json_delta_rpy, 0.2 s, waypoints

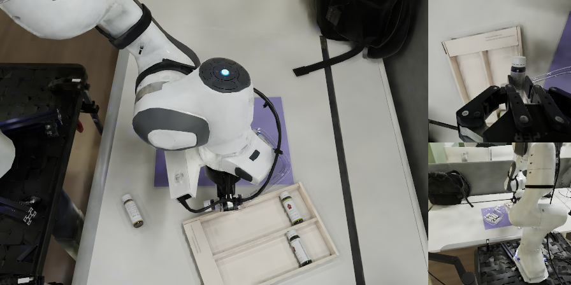R 537 -109 109, 2 -11 -99, -17 98 -12, 23. Camera 525 -445 878, -1 53 -85, 100 2 0

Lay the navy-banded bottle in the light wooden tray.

{"arm": {"position": {"x": 16.9, "y": -15.6, "z": -2.9}, "rotation": {"roll": 0.0, "pitch": -0.5, "yaw": 5.3}, "grip": 0.00}}
